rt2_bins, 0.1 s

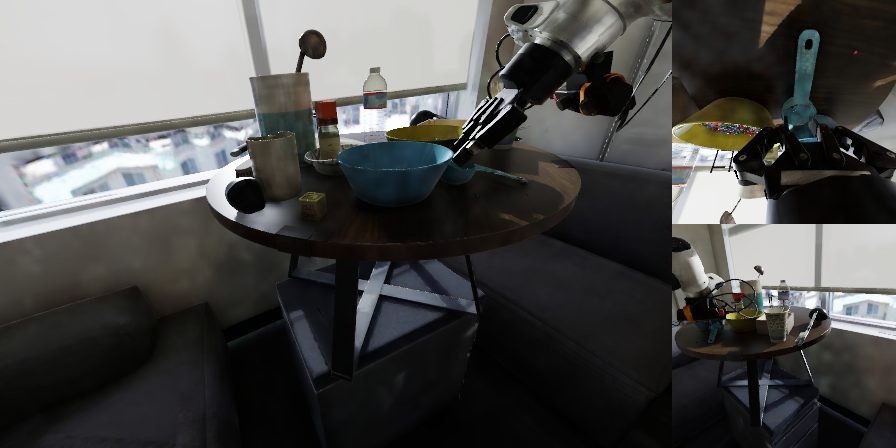R 465 45 48, 44 41 -80, -68 74 1, 43. Camera 218 463 171, 74 -48 -47, -58 -81 -7

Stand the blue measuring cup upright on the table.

0 123 123 126 128 128 128 134
